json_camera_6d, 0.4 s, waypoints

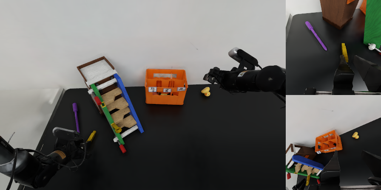R 261 -52 555, -20 -9 98, 88 41 22, 66. L -240 197 619, 24 -6 97, 96 18 -22, 30. Camera 628, -4 -65 -76
{"right": {"position": [0.261, -0.052, 0.555], "rotation": [0.421, -0.907, 0.004, 0.884, 0.411, 0.222], "gripper": 0.066}, "left": {"position": [-0.240, 0.197, 0.619], "rotation": [0.163, -0.982, -0.100, 0.957, 0.182, -0.224], "gripper": 0.030}}

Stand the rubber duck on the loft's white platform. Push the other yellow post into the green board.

{"right": {"position": [0.280, -0.025, 0.596], "rotation": [0.683, -0.700, 0.209, 0.697, 0.710, 0.101], "gripper": 0.066}, "left": {"position": [-0.236, 0.188, 0.616], "rotation": [0.150, -0.979, -0.137, 0.956, 0.179, -0.231], "gripper": 0.030}}
